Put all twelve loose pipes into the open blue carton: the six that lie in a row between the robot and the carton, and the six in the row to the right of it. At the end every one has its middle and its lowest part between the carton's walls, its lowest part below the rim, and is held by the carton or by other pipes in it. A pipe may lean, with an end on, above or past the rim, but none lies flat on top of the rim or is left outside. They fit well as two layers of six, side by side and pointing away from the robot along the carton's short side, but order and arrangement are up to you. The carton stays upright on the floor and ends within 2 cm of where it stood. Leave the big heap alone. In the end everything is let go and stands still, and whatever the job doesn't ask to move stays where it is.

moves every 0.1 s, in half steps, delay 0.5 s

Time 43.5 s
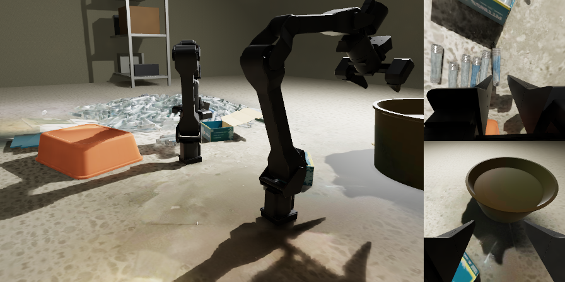C517 R617528466567563539551500414087 L480583563498600502569503428027

L499554502
L499550502
L500538500
L502526501
L504518497
L505514496
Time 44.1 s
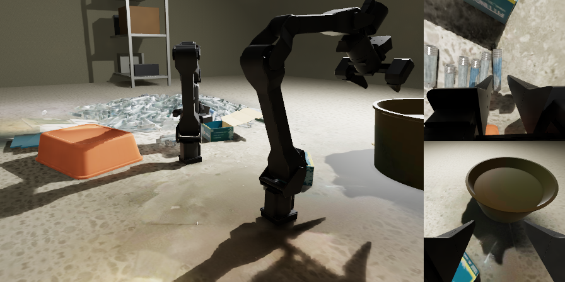C517 R617528466567563539551500414087 L480590564499600501570502428027

L502508496500500500483
L501504498500500500483
L500502500500500500492
L500502500500500500493
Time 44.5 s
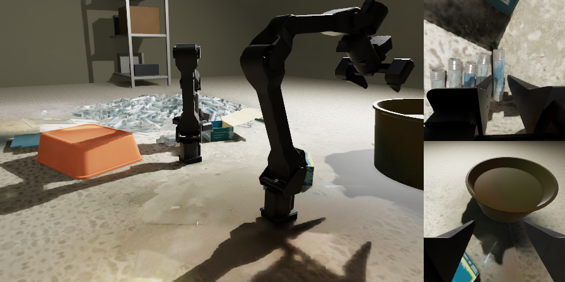C517 R617528466567563539551500414087 L480596564499600501570502428027

L501502498500500500494
L501502498500500500494
L501500498500500500504
L501470498500500500490
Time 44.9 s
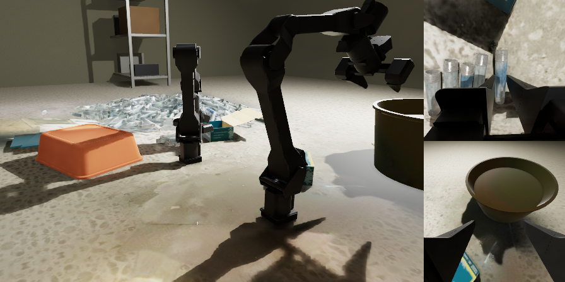C517 R617528466567563539551500414087 L481597563498600501570502428017

L502438501
L521408520495512497504
L541396539491526495500
L568420565489538494500
L584452582488544494500
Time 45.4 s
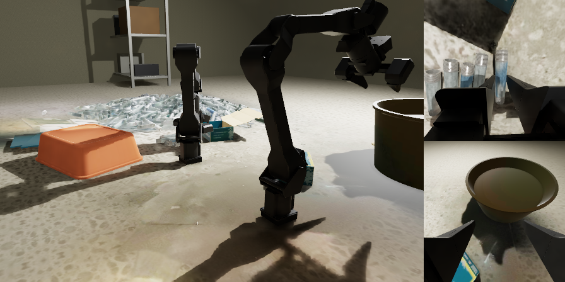C517 R617528466567563539551500414087 L481595564498600503570503428017

L592486591489544492500
L592502591489540492500
L573514572491526495500
L555514555496514498500
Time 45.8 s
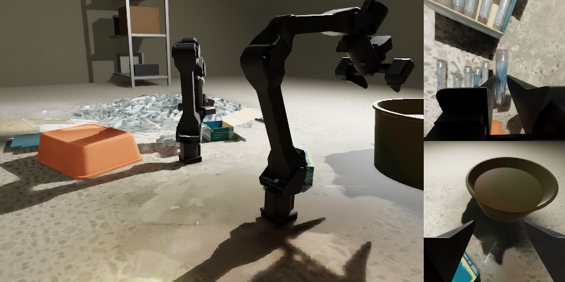C517 R617528466567563539551500414087 L488577571501600496558496419017

L526510527
L509502509
hold
hold
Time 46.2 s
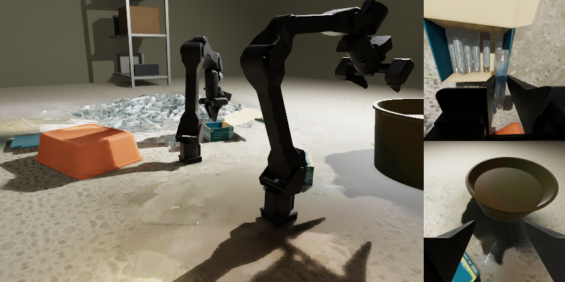C517 R617528466567563539551500414087 L506577589504599488534487407017

L498514499
L496530498
L498548495
L503558495
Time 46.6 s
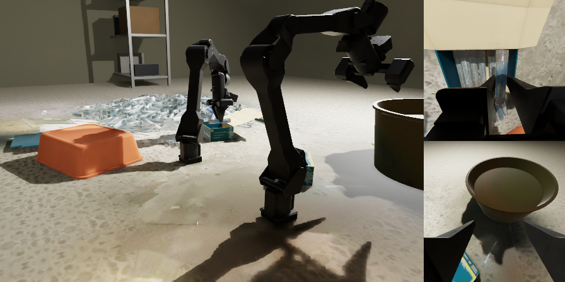C517 R617528466567563539551500414087 L509579592504599487532487406017

L503548495
L504534497
L501514498498500499514
L501504498498500499511
L500498500500500500506
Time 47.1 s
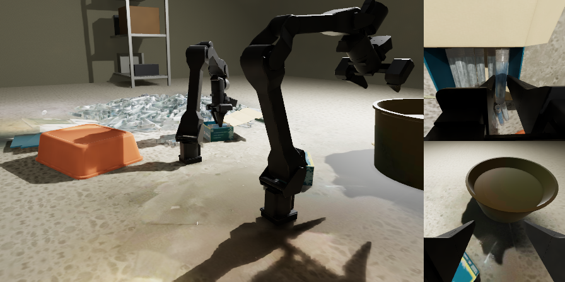C517 R617528466567563539551500414087 L509587591504599487532486406017

hold
hold
hold
L498472499
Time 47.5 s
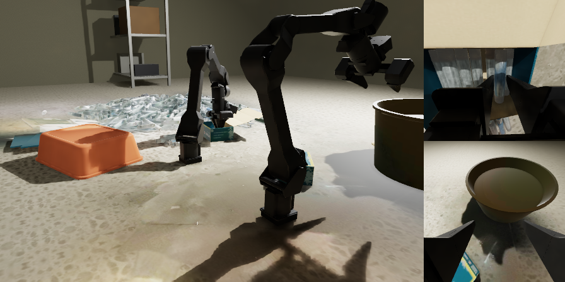C517 R617528466567563539551500414087 L509591591504599487532486406031

L498444499
L463438476504494502500
L426448452507488504500
L401476435511482506500
L397498433514478507500
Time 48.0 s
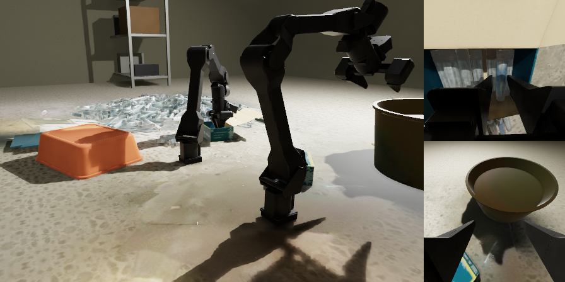C517 R617528466567563539551500414087 L509590591504599487532486406026

L395516434514476507500
L397522437514478507500
L419522449509486505500
L439518461504494505500
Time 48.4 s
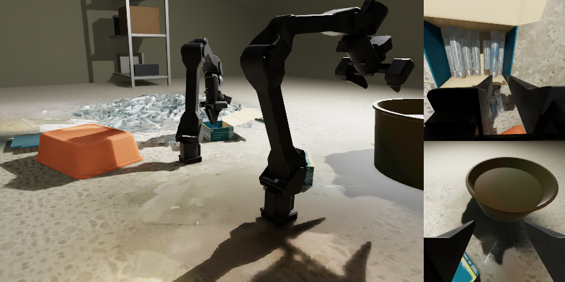C517 R617528466567563539551500414087 L497579582503600491539490409026

L469508482
L489502494
hold
hold
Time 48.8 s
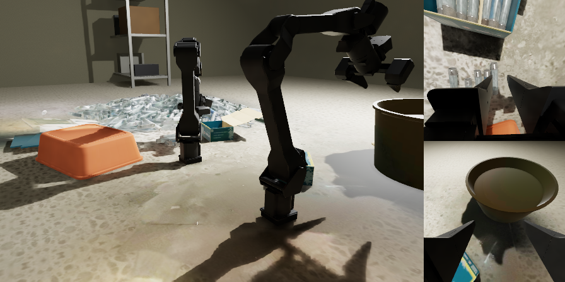C517 R617528466567563539551500414087 L478582570499600500553500415026

hold
L501520503500498500500
L500538504503496499500
L500546504
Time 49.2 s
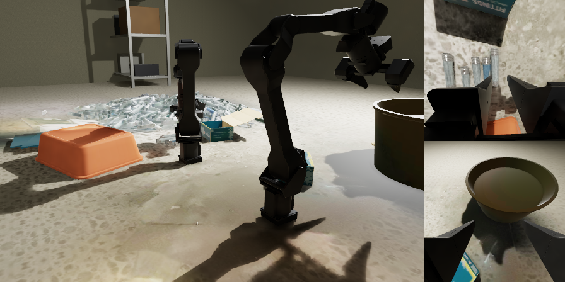C517 R617528466567563539551500414087 L474583568498600501552502415026

L499546502
L500534500
L501522498
L503508499
L505504494
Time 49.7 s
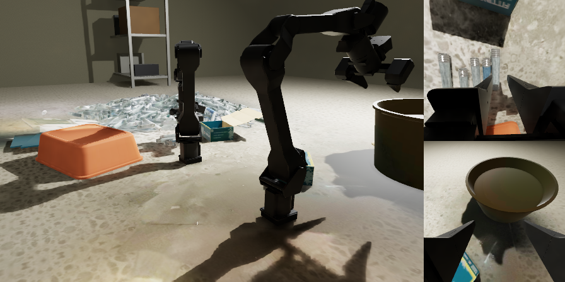C517 R617528466567563539551500414087 L474589568499600502554502416026

L506500492
L506500489
L503494495
L496488503
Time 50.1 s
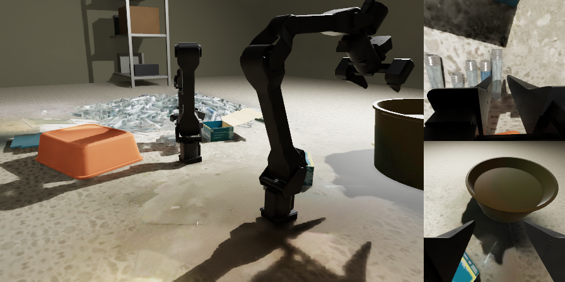C517 R617528466567563539551500414087 L474594568499600502554503416026

L497490505
L499496502
hold
hold
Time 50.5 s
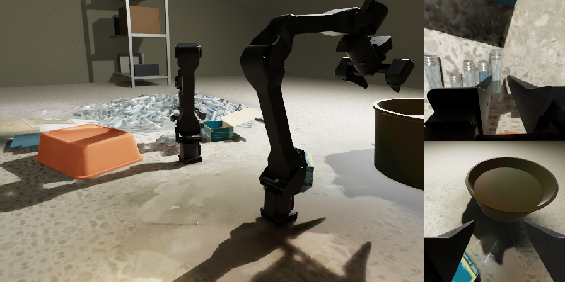C517 R617528466567563539551500414087 L475593567498600503554503416026

hold
L501502503
L500504504498498499500
L501508503
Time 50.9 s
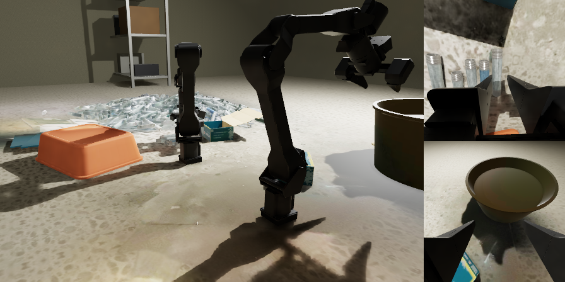C517 R617528466567563539551500414087 L474592567499600502554502416026

L500512500
L500514500
L501514498
L504514497
L505516494
L503510495500500500484
L501504498500500500484
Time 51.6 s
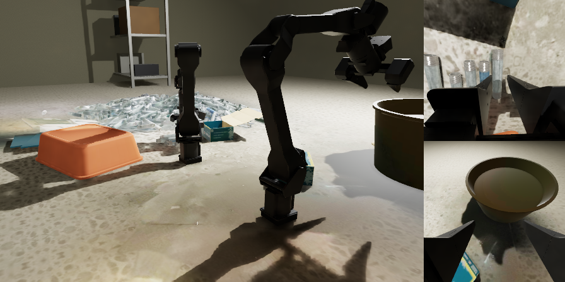C517 R617528466567563539551500414087 L474594568499600501555502416026

L500500500500500500492
L500502500500500500493
L500502500500500500493
L499500497499500502493
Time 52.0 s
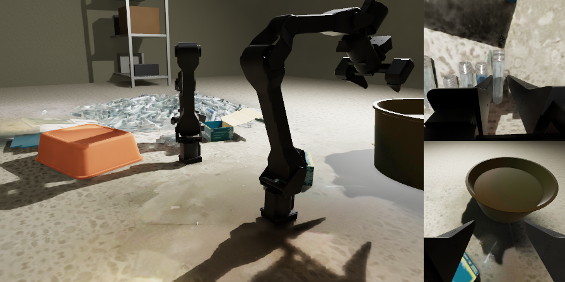C517 R617528466567563539551500414087 L475597567499600502555502416019

hold
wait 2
L503466504
L506432505
L533408535501506498490
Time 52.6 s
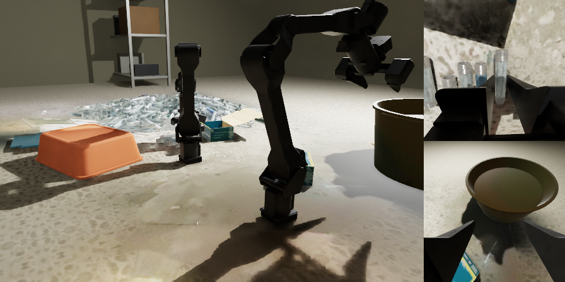C517 R617528466567563539551500414087 L475597567498600502555502416018

L559406564501514498490
L582426590501522498504
L589448598500526500500
L592472604500526500500
L592486604500522500500
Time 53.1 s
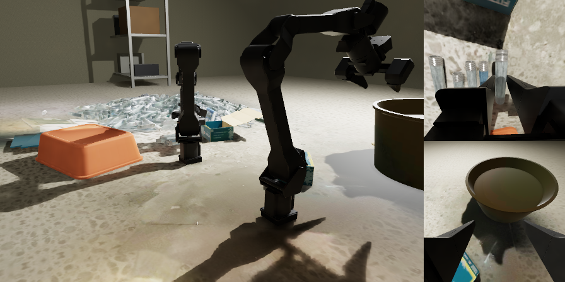C517 R617528466567563539551500414087 L477586569498600501553502415017

L572510583500514500500
L551524558500508500500
L524520528
L509506509
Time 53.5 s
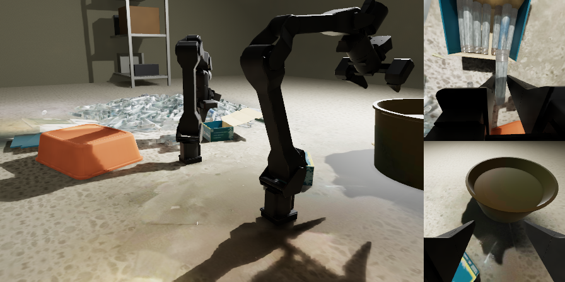C517 R617528466567563539551500414087 L495575589499600501538502408017

hold
hold
L501512503
L501526503502498501500
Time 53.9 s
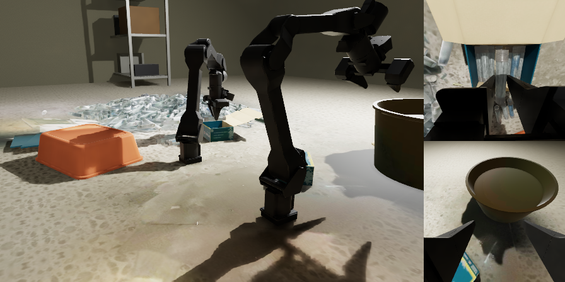C517 R617528466567563539551500414087 L506579601499600501531501405017

L501546503
L499556502
L499544502
L500530500
L501512503501500498514
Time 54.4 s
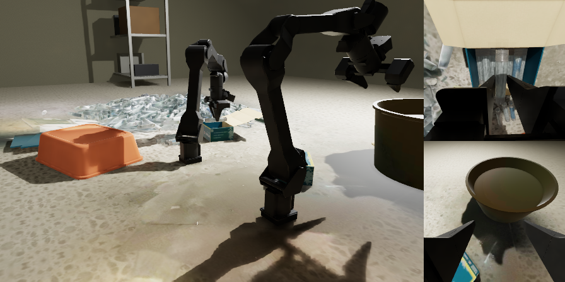C517 R617528466567563539551500414087 L506581602499600501532501405017

L499504502500500500511
L500498500500500500506
hold
hold
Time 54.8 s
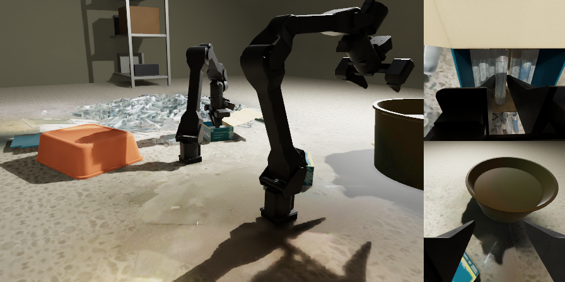C517 R617528466567563539551500414087 L506590601499600501533501405017

hold
L497466496
L494434495
L454434463500494500500
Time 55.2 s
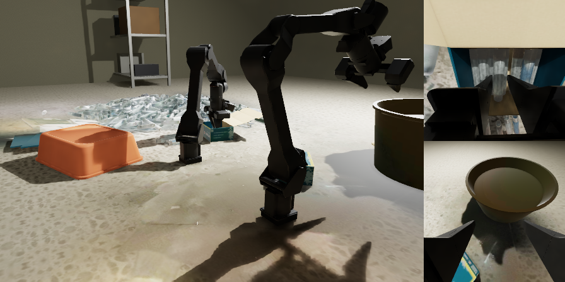C517 R617528466567563539551500414087 L506591602499600501533501406026

L414458431500490500500
L391488414499484502500
L390506413500480500500
L390520413500476500500
L391524414501478503500
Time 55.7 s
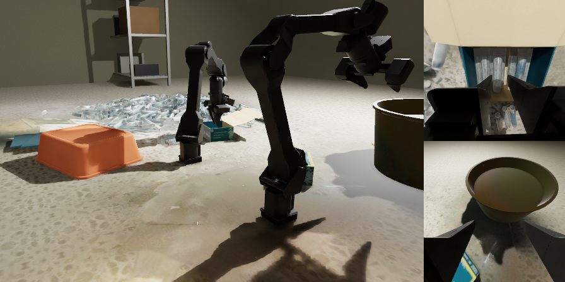C517 R617528466567563539551500414087 L503581599499600501534502406026

L414522431499486502500
L433518447499494502500
L466510474
L489504490
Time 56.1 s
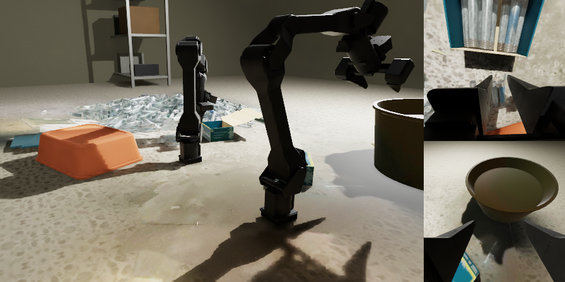C517 R617528466567563539551500414087 L480580582499600501547502412026

hold
hold
hold
L499522502500504500500
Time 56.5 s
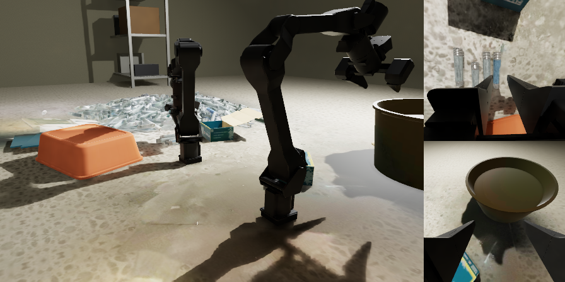C517 R617528466567563539551500414087 L466583570499600501552501415026

L497542505502508501500
L498550504
L500550500
L500536500
L501526498
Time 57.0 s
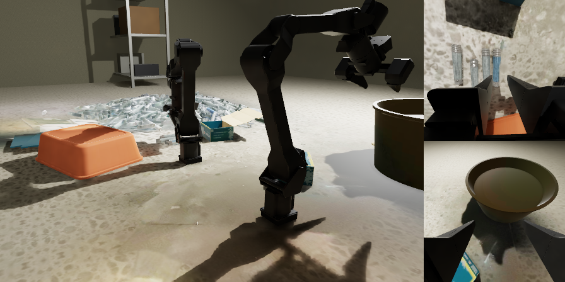C517 R617528466567563539551500414087 L467584571498600501552502415026

L501516498
L502514496
L502510496498500499484
L501504498498500499484
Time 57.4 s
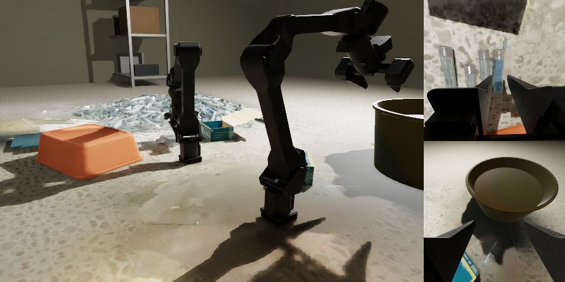C517 R617528466567563539551500414087 L466594571498600502549503413026

L501502498500498500492
L501502498500500500493
L501502498500500500493
L501502498500500500493
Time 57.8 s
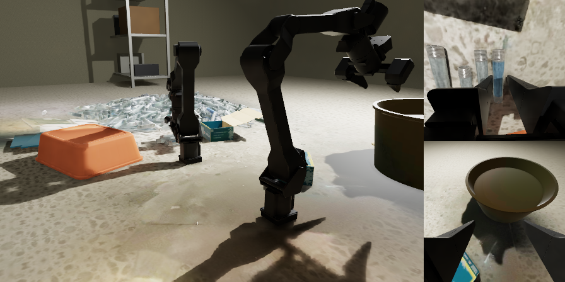C517 R617528466567563539551500414087 L467597570498600502549502413019

L501502498498500499504
L506464501
L510428503500500500490
L546408528503506499490
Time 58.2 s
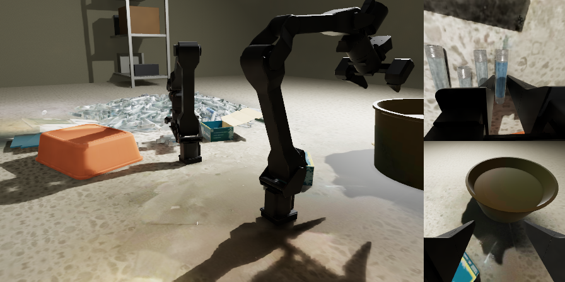C517 R617528466567563539551500414087 L467597570498600502550503413017

L581408549501510498504
L606426569501516498500
L615448573501518498500
L621474579503518499500
L623488580500516500500
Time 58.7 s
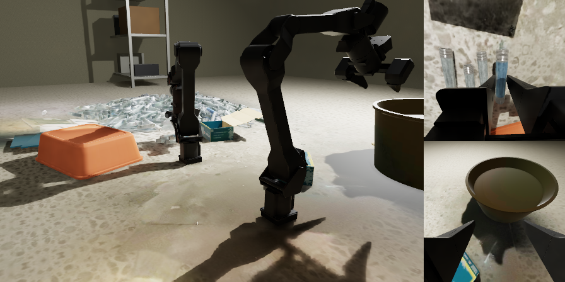C517 R617528466567563539551500414087 L470586572499600501548501412017

L596508563500510500500
L569524545
L532518521
L511504510
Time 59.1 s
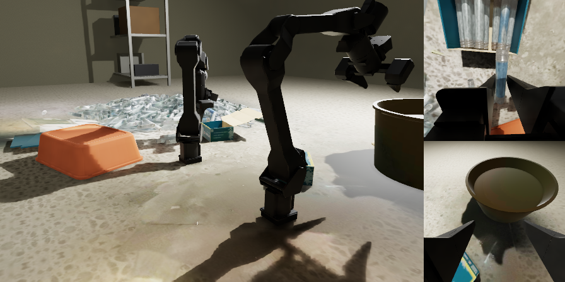C517 R617528466567563539551500414087 L493575587499600501537502407017

hold
hold
hold
hold
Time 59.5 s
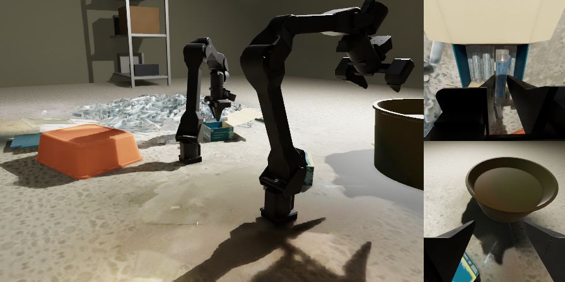C517 R617528466567563539551500414087 L508579596499600501533501406017

L499512502
L499526502
L499542502
L500550500
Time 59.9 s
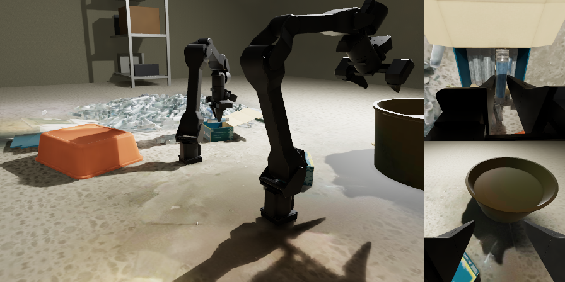C517 R617528466567563539551500414087 L508579596499600501533501406017

L498542499
L500528500
L500512500500502500514
L500504500500502500511
L500500500500500500506
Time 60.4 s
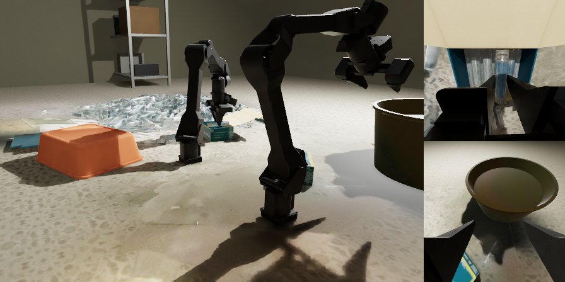C517 R617528466567563539551500414087 L508586596499600501533501406017

hold
hold
hold
L493470496
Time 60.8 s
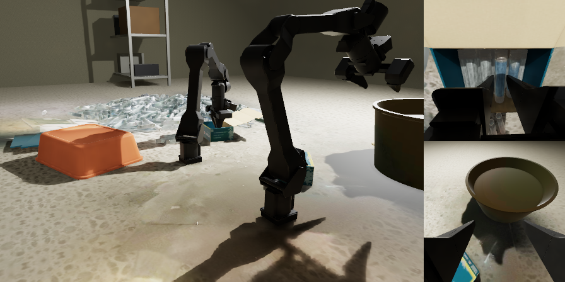C517 R617528466567563539551500414087 L508589596499600501532501405030

L488438494
L441442474500496500500
L396464453499492502500
L371488444499484502500
L372496442499480502500
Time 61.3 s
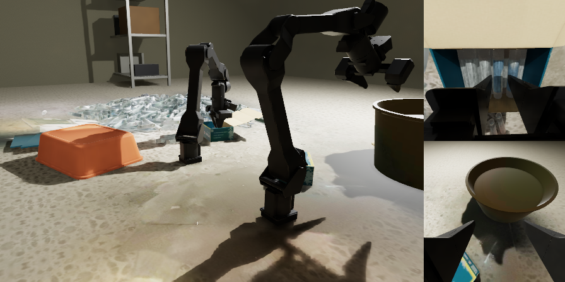C517 R617528466567563539551500414087 L507588597500600502533502405028

L374508443499478502500
L375514446502480501500
L403524456502488501500
L433530469499494502500
